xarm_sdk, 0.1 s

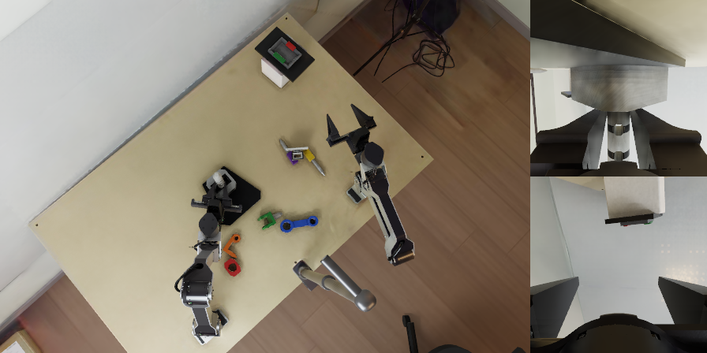R 229 -420 170, 96 -28 -1, 28 95 12, 88. L 330 17 58, 64 -72 -27, 75 66 0, 26. Camera 44 72 1495, 14 -13 -98, -66 -75 0
right.set_servo_cartesian([229.4, -420.1, 170.1, 95.6, 83.0, 79.4])
right.set_gripper_position(850)
left.set_servo_cartesian([329.9, 17.2, 58.3, 179.4, 74.5, 130.8])
left.set_gripper_position(250)

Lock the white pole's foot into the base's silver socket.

right.set_servo_cartesian([229.1, -420.8, 172.4, 95.0, 83.0, 78.7])
left.set_servo_cartesian([331.3, 19.7, 56.5, 179.5, 74.5, 122.0])
left.set_gripper_position(102)
